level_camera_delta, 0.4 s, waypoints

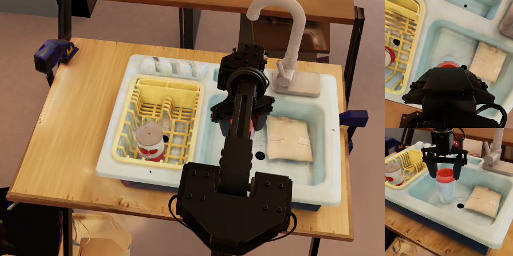R 78 633 453, 0 100 1, 98 0 21, 42. Camera 744, 0 82 58, 100 0 0

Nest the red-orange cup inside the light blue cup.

R500500500500500500510
